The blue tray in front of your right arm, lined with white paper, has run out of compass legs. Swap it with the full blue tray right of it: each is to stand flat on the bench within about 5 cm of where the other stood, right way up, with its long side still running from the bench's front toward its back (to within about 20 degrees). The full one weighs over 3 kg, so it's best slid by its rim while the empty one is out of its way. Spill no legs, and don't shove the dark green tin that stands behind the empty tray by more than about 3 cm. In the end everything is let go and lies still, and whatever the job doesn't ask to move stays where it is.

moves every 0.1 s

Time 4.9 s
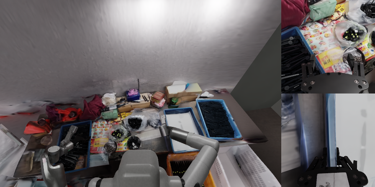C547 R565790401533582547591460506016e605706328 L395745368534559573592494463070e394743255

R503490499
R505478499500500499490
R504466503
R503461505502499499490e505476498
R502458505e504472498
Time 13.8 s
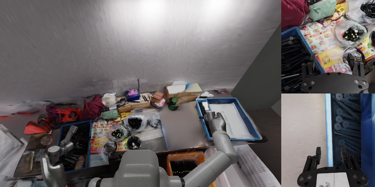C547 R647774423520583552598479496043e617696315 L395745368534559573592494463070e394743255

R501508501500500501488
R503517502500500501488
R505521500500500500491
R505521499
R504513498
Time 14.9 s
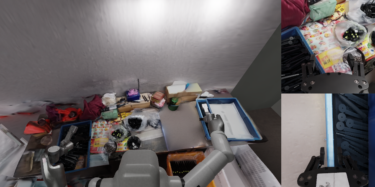C547 R649782424519583552598480496023e615699318 L395745368534559573592494463070e394743255

R501500500500500499490
hold
hold
hold
hold
R497500497
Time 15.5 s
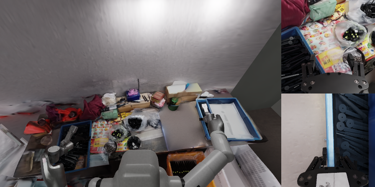C547 R649782423520583552598479496017e615699317 L395745368534559573592494463070e394743255

R494500495
R489499494
R485498494500499501500
R479499492
R473501491500497502500
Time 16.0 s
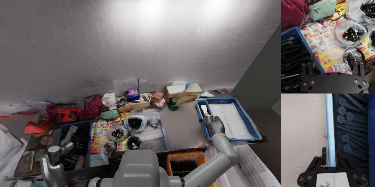C547 R646781419523582552597476495019e618698312 L395745368534559573592494463070e394743255

R467502490500496503500
R465502489500497503500
R463503488499497503500
R463503488499496503500
R463504488499496504500
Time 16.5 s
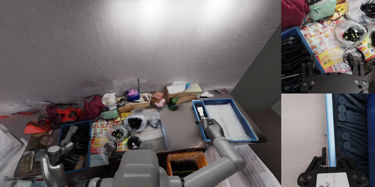C547 R636780414522582554597476497019e622697305 L395745368534559573592494463070e394743255

R463504487499496504500
R463505487498496503500
R462505487498496503500e504506492
R500500500500500500500
R500500500
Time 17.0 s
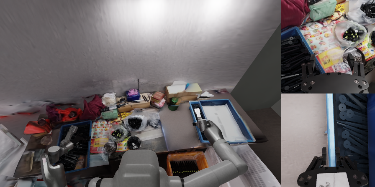C547 R630780411521582554597477498018e623698302 L395745368534559573592494463070e394743255

R506499502
R503499502
R503499502
R503499501
R503499501
R500499499
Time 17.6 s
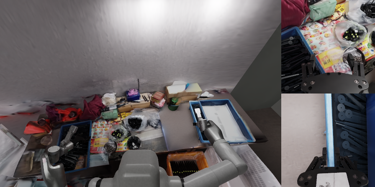C547 R630781411520582554597477498018e623698302 L395745368534559573592494463070e394743255

R496499496
R491499493
R487499492
R482500491500498500500
R476501489499497501500
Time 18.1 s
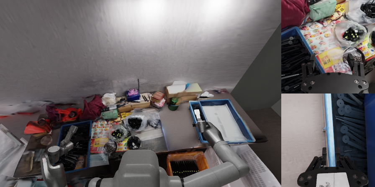C547 R629780408524581554596473497018e624698299 L395745368534559573592494463070e394743255

R470502488499497502500
R468503488499497503500
R468504488499496503500
R468505487498496503500
R467506486498497503500
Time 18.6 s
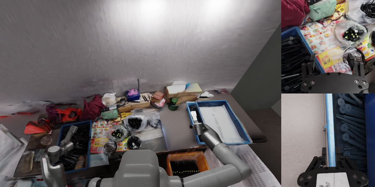C547 R620779404524580555596473498019e625698296 L395745368534559573592494463070e394743255

R467506486498497503500
R467506486498496504500
R500500500500500500500
R500500500
hold
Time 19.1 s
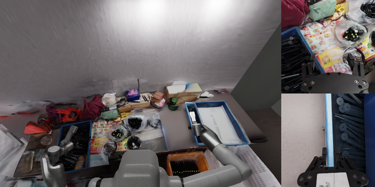C547 R618779402523580555596473498018e625698295 L395745368534559573592494463070e394743255

hold
hold
hold
R500500500500500500514
R500500500500500500514
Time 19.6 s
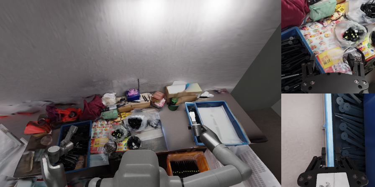C547 R618779402523580555596473498025e625698295 L395745368534559573592494463070e394743255

R500500500500500500510
hold
hold
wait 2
R500502507500500501500
R500504513499500502500
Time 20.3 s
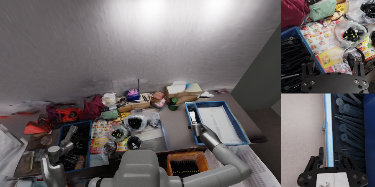C547 R618779403523581555597474498030e625698296 L395745368534559573592494463070e394743255

R499505517499500503500
R500505517499500503500
R500504517499500503500
R500504516499500503500
R500502510
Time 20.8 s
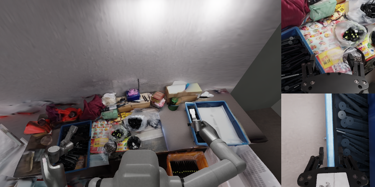C547 R618782411518582553598479498030e623698303 L395745368534559573592494463070e394743255

R500501504
hold
hold
hold
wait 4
R500500500500500500486
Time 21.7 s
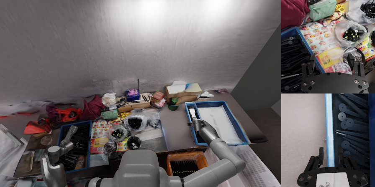C547 R618782412518583553598479499029e622698304 L395745368534559573592494463070e394743255

R500500500500500500486
R500500500500500500490
hold
hold
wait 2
R497500497
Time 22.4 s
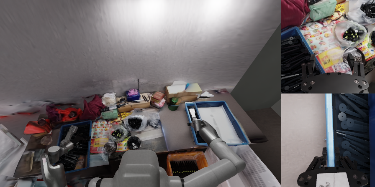C547 R618782412518583553598479499017e622698304 L395745368534559573592494463070e394743255

R494500495
R490500492
R486500491499499500500
R481501489
R477502488499497502500
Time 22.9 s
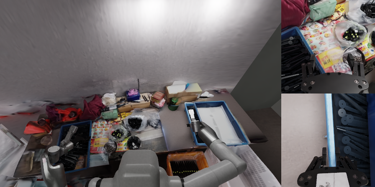C547 R616781408521582553597477497019e623698302 L395745368534559573592494463070e394743255

R474503488499496503500
R474503488499496502500
R473504488499497502500
R473504488499497503500
R473505487498497503500
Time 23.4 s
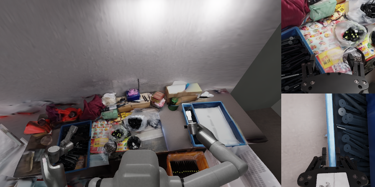C547 R609780405520581554597477499019e624698300 L395745368534559573592494463070e394743255

R473505486498497502500
R472505486498496502500
R472506486498496503500
R472506487498497503500
R472506486498497503500
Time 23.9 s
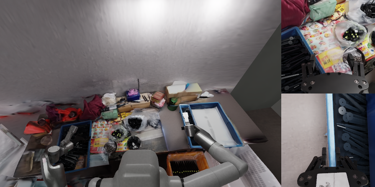C547 R602780401519581555597477500019e624699299 L395745368534559573592494463070e394743255

R471506486498496502500e500506499
R470507485498496503500e500507500
R471507486498496503500
R500500500500500500500
R500500500
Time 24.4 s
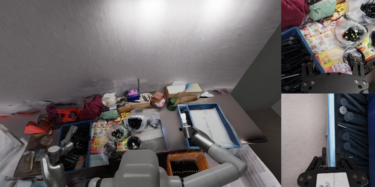C547 R597780399519581556597476501019e624700299 L395745368534559573592494463070e394743255

R505500502
R503500502
R503499501
hold
hold
R498500498
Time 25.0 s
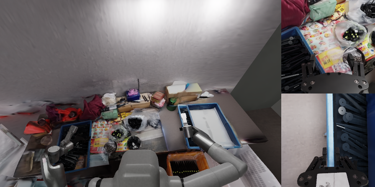C547 R598780400519581555597477501017e624700299 L395745368534559573592494463070e394743255

R495500497
R490500495
R487501493500499500500
R483502492
R479503491499497502500
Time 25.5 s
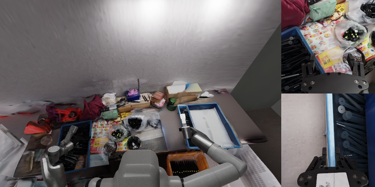C547 R596779398522580556597474499019e624700299 L395745368534559573592494463070e394743255

R475504490498496503500
R473505489498496503500
R472505489498496503500
R471506488498496503500
R470506488498495503500
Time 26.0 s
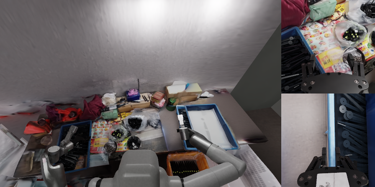C547 R591779396521580557597474501019e624700300 L395745368534559573592494463070e394743255

R470506488497495503500
R470507488497496503500
R470507487498496503500
R469507487497495503500
R470507487497495503507
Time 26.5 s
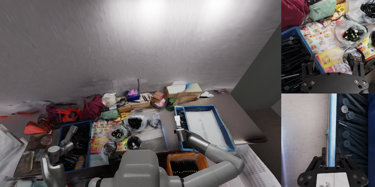C547 R584779394520580557597475502020e623701302 L395745368534559573592494463070e394743255

R471508486497495503500e497507505
R470508486497495503500e497508505
R470509486497495503500
R470509485496495503500
R470509485496496503500
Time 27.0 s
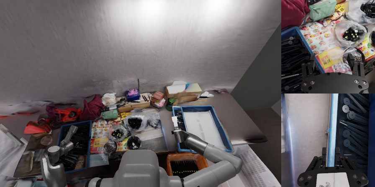C547 R579779393519580558597474504019e623702303 L395745368534559573592494463070e394743255

R500500500500500500500
R500500500500500500500
hold
R498501499
R499501499
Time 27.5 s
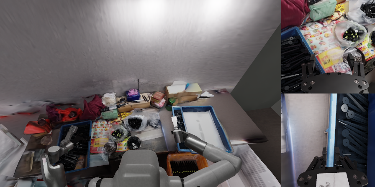C547 R578779392519580557597474503017e622702304 L395745368534559573592494463070e394743255

R499501499
R499501499500500500514
R499501499500500500512
R499501499500500500508
hold
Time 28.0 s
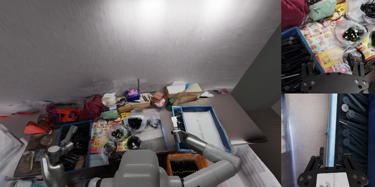C547 R578779392519580557597474503028e622703304 L395745368534559573592494463070e394743255

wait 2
R501502504499502501500
R501504509498504502500
R503505514498505502500
R503504515498505502500
R503504513499505502500
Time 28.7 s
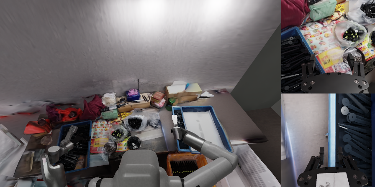C547 R579782397520582553597478498029e620703308 L395745368534559573592494463070e394743255

R502503512499505502500
R502502507499503501500
R501499504
R501499502
hold
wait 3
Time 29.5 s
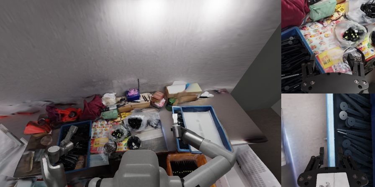C547 R579782399521583552598479495029e619704310 L395745368534559573592494463070e394743255

R500500500500500500471
R500500500500500500471
R500500500500500500483
R500500500500500500486
R500500500500500500486
R500500500500500500486
R500500498
R500500496
